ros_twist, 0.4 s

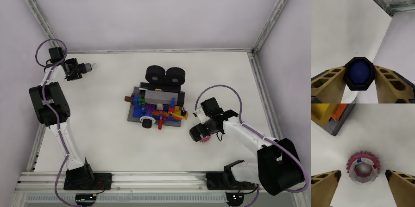R 221 -208 43, 23 14 -96, 49 -87 0, 92. L 559 427 81, 63 -7 -77, 77 22 60, 50. Camera -159 -4 966, 49 2 -87, 0 -100 -2

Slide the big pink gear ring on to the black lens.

right_twist: {linear: {x: -0.006, y: -0.001, z: -0.013}, angular: {x: -0.01, y: 0.03, z: 0.00}}
right_gripper: {position: 0.093}
left_twist: {linear: {x: 0.000, y: 0.000, z: 0.000}, angular: {x: 0.00, y: 0.00, z: 0.00}}
left_gripper: {position: 0.009}
